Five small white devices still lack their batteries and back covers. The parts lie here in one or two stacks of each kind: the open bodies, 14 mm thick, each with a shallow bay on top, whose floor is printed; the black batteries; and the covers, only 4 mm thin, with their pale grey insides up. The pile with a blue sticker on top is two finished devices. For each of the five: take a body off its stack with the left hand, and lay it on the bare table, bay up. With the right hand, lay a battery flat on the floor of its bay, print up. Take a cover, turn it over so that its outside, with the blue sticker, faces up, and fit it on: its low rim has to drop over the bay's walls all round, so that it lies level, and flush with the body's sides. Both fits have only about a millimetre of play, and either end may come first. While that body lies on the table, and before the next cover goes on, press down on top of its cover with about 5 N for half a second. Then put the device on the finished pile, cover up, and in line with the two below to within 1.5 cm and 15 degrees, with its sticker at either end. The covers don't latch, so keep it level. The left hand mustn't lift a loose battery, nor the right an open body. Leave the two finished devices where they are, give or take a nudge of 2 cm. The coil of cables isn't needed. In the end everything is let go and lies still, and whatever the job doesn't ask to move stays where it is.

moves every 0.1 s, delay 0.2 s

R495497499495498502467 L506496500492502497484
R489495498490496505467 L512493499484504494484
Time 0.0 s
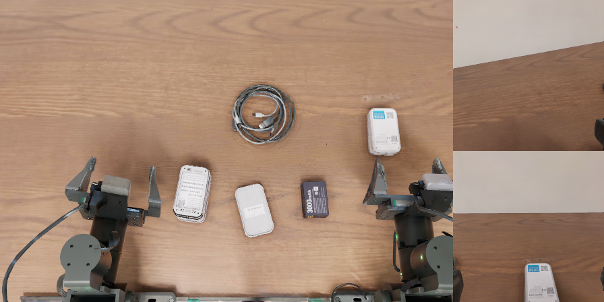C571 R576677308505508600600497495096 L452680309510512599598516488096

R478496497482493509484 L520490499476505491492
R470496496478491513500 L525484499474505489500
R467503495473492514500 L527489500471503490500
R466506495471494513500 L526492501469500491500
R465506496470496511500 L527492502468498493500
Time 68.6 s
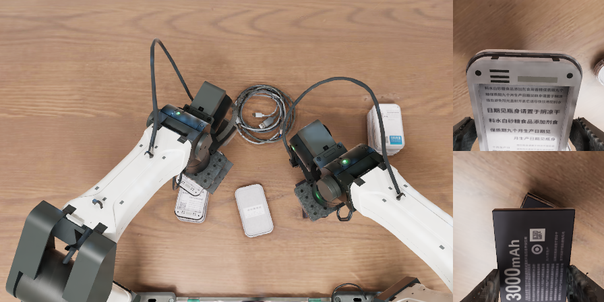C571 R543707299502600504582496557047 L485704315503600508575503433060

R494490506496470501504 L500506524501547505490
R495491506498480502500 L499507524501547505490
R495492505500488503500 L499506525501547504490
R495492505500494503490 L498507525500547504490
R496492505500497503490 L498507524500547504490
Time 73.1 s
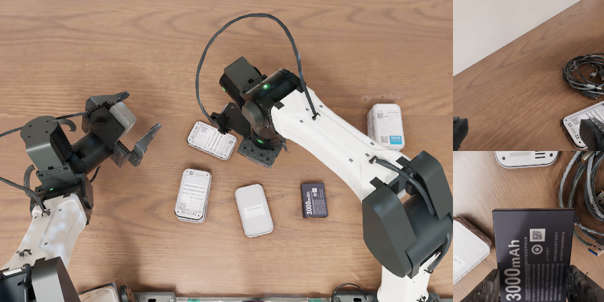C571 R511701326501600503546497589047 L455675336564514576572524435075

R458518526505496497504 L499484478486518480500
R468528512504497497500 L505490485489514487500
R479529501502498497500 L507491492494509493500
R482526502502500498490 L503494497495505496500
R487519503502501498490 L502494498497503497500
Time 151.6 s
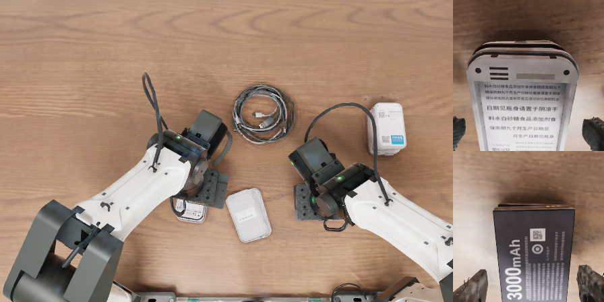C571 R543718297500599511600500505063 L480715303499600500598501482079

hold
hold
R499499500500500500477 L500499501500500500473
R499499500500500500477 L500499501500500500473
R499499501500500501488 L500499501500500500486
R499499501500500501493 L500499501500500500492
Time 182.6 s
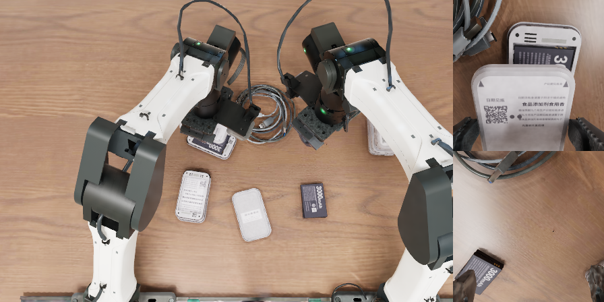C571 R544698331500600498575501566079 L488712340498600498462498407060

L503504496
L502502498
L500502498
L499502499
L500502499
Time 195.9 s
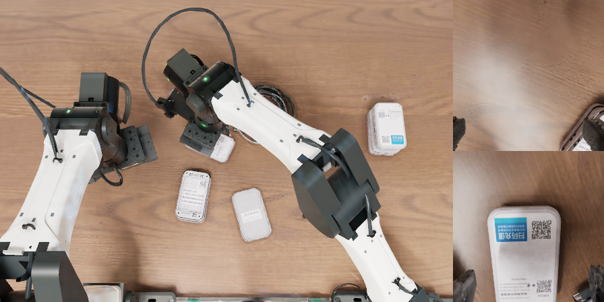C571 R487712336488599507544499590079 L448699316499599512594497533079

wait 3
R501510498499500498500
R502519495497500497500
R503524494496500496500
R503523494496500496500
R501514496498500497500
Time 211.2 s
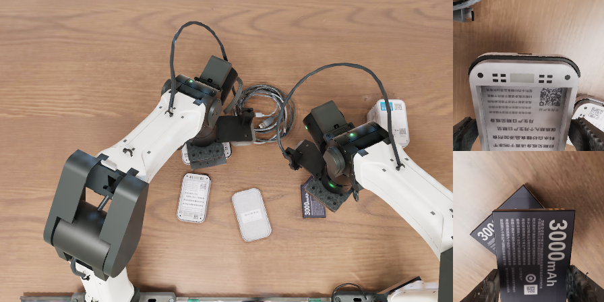C571 R548709302503600497563500577047 L487710329502600505504505400060

R497495504 L501514519501536502490
R498497503500501502504 L499523514500527502490
R499498501 L497524507498517502490
L496523501496510502490
R500500500500500500490 L496516500497506502490
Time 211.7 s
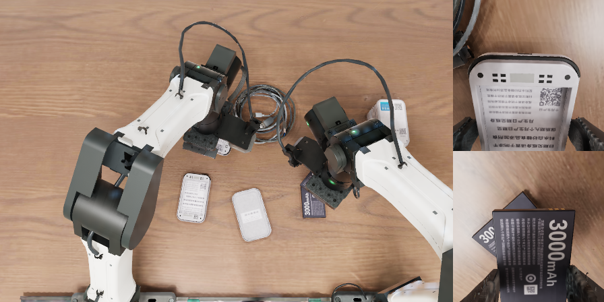C571 R547708304500600498564501577047 L489717335501600503463503407060

L496511501498503501490
R500500500500500499504 L496508501
L497507501
L497506501
R500501500500500499490 L496506500
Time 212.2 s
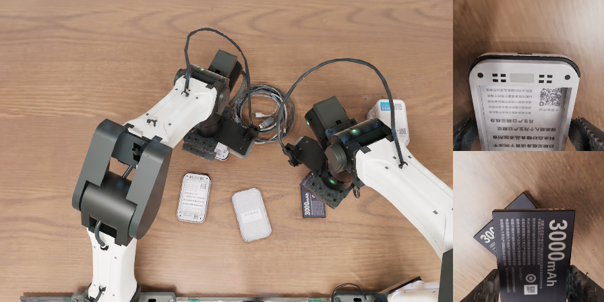C571 R547708304500600498564502577047 L488720335499600501460501408060

L496506500498501501517
R500501500500500500504 L496505500498501501517
L496504500499501500511
L498501501
R500500500501500500490
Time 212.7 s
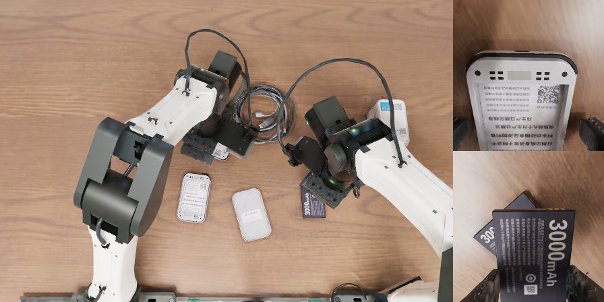C571 R547708304500600497564502577047 L487722335499600500459499409075

hold
R501500499500500499504 L502492502502500499500
L503484504504500498500
L504474507507500497500
R501500500501501500490 L505465509509500495500
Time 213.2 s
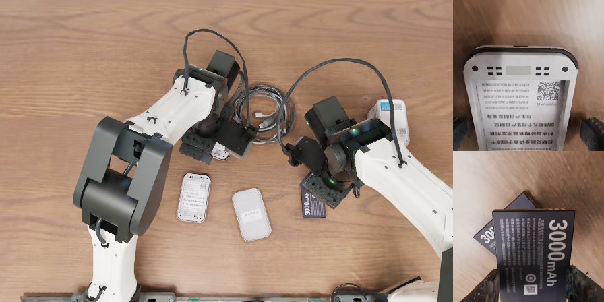C571 R547708304500600497564502577047 L487722335499600500459499409075

L501456508511493490500
R501500499500500500504 L498453505511487485500
L492459500510478477500
L491465496509472472500
R500500499500500500490 L491469491507469467500
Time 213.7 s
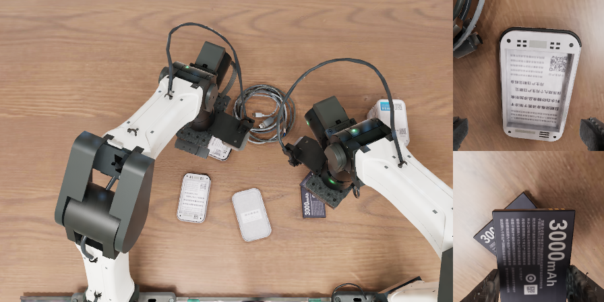C571 R547708304500600497564502577047 L485710338510599513468516407075

L493468490506469464500
R501500499500500500504 L493467489505471461500
L494466489504472460500
R486498509501498499500 L493465488504475458500
R472496519501495499490 L493464487504478456500
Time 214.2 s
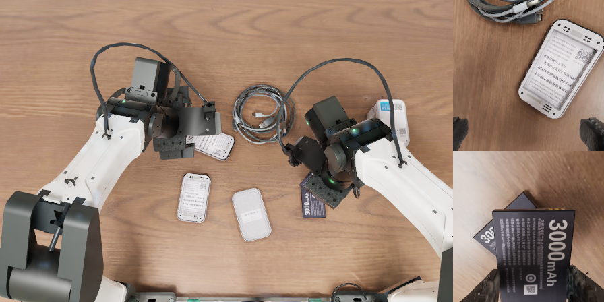C571 R547708304500600497564502577047 L477701337538584538517534408075

R453493535503493499490 L492463485504482454500
R443492544504492499504 L492462484503486452500
R439492547504491499500 L489458482503491451500
R439493547504491498500 L487456480504496450500
R439494548504491498490 L484451477503504452500
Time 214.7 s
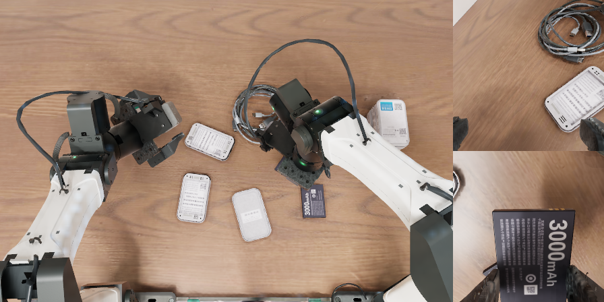C571 R529705316501600501555499583047 L467689337560548564559529424075

R439495547504490498490 L482451473501512453500
R440499544505491498504 L485456474497517462500
R442503541505491498500 L489473472487521469500
R454515524503493498500 L499488477484518479500
R465526511502495499490 L504498483483513485500
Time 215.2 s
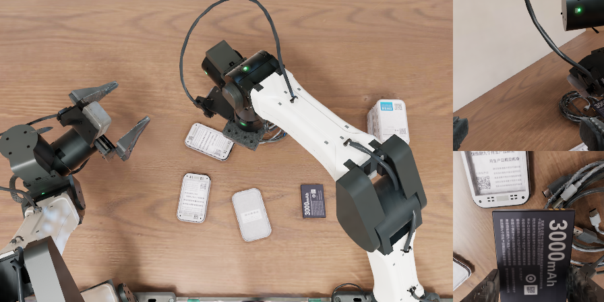C571 R505702334503600506545494589047 L455668333574501567566518427075

R478529500501497498490 L507500490487509491500
R483526499501498499504 L504499494493505495500
R488520501 L502498497496503497500
R493518499499500498490 L501498498497502498500
R497518499498501497490
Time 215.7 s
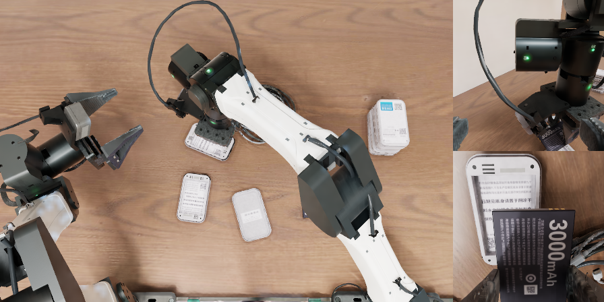C571 R495708336502600509540491591047 L456668329581500558558501419075

R497516500499501498504
R497512500 L500498501
R497509500 L500498501
R497509500500500499490 L500498501
R497509500 L500498501
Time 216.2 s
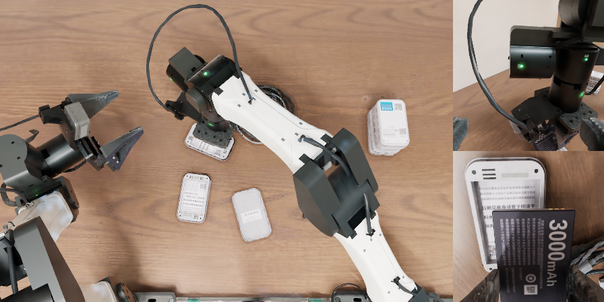C571 R495710336503600507541492591047 L456668329582500557557498418075

R498509500500499499504 L500498501
R499508500 L500498501
R500505500 L500498501
R501503499499500499490 L500498501
R501503499 L500498501
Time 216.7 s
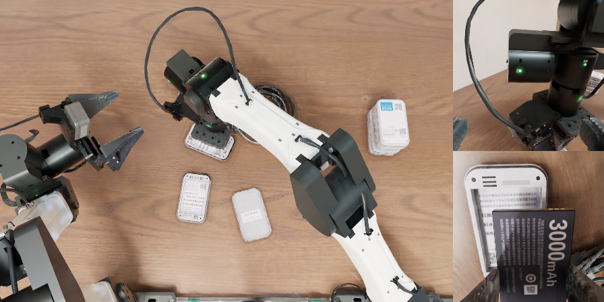C571 R494712336503600508541491591047 L456668329582500557557498418075

R500501499499500499504
hold
R500498500500500500490
R499496501
R499496501501500501504
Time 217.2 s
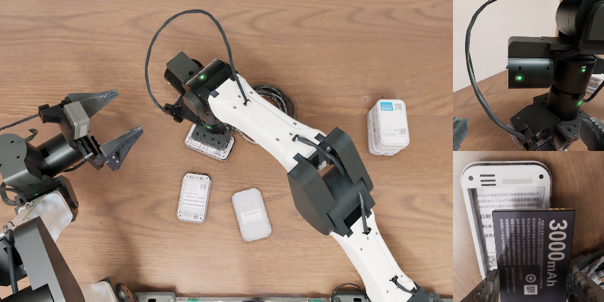C571 R494714336505600507540492591047 L456668329582500557557498418075

R499496501
R499496501
R500496501500500501490
R500496501
R499496501501500501504
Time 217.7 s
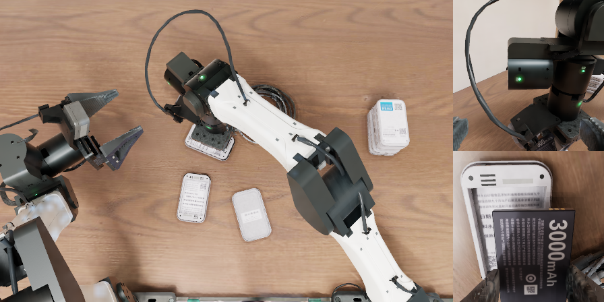C571 R494714336505600507540492591047 L456667329582500557557499418075

R495500498500499501500
R492504495
R491506494499499500490
R492509493
R494510496499500499504
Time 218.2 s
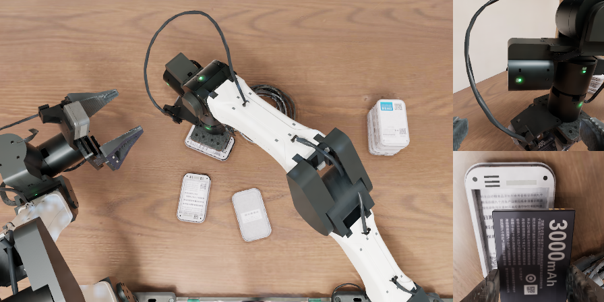C571 R493714335504600507539492592047 L456667329582500557557499418075

R497511498
R499511500
R499510500499500499490
R499508500
R499508500499500499504
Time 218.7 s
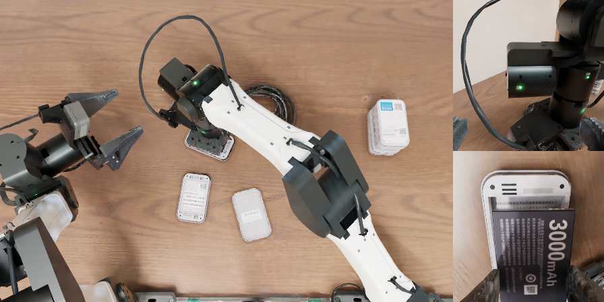C571 R492714334505600507539492592047 L456667329582500557557499418075

R499508500
R500507500
R500504500500500500490
hold
R500500500500500500504
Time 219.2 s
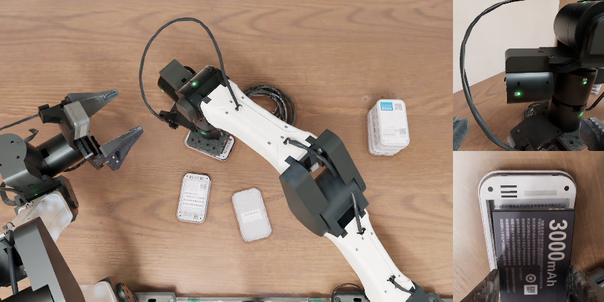C571 R492716334506600506539492592047 L456667329582500557557499418075

hold
hold
R497500499500501501490
R494501498
R493501498501501501504
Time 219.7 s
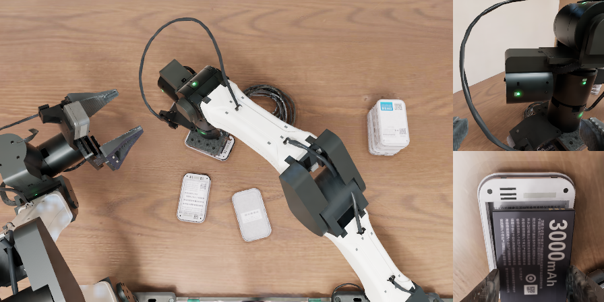C571 R491716334505600506539492592047 L456667329582500557557499418075

R492501499502500502500
R494501500
R499501499500500500490
R502501498
R502501499499501500504
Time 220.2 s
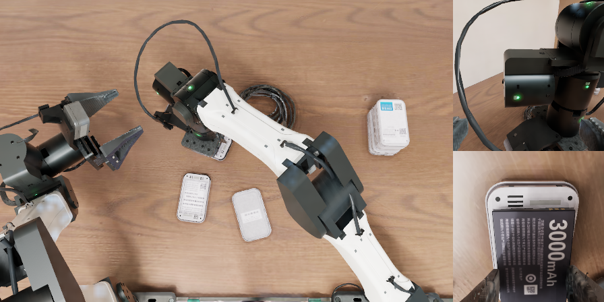C571 R489716334503600508539491592047 L456667329582500557557499418075

R502501499499501500516
R502501499499501500515
R502501499499500500510
R502501499
R502501499
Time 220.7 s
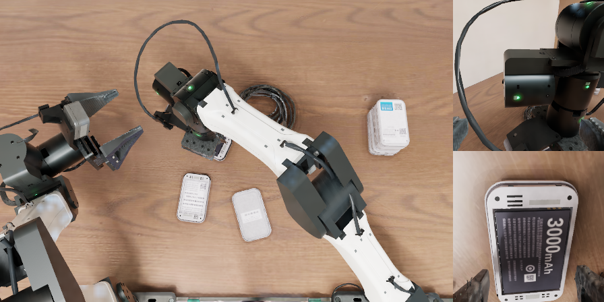C571 R489716334503600508540491591061 L456667329582500557557499418075

R502501499
R502501499
hold
hold
hold
hold
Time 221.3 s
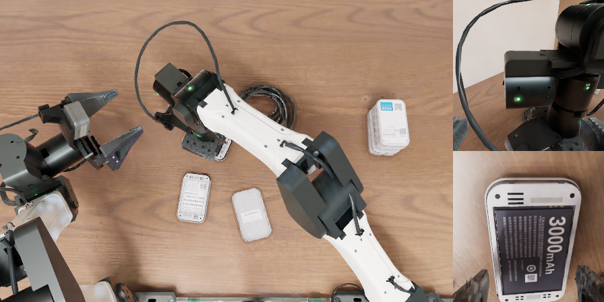C571 R489717333504600508540491591062 L456667329582500557557499418075

hold
R498490501502500501500
R497481503504500503500
R496470504505500505500
R495459506507500507500
R502455491506509509510
R509456476504517509510
R518467456501530511505
R520478443498538513500
R524485433495544513500
